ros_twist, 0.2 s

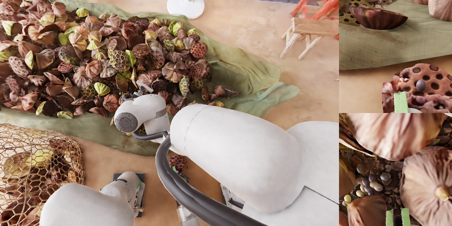R 458 266 156, 58 18 -79, -31 -85 -42, 10. L 86 48 48, 88 27 -39, 30 -95 0, 0. Camera 172 76 779, 32 0 -95, 0 -100 0

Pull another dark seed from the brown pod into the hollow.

right_twist: {linear: {x: 0.117, y: 0.088, z: 0.006}, angular: {x: 0.13, y: -0.20, z: -0.18}}
right_gripper: {position: 0.000}
left_twist: {linear: {x: 0.002, y: 0.000, z: 0.002}, angular: {x: 0.00, y: 0.00, z: 0.00}}
left_gripper: {position: 0.000}
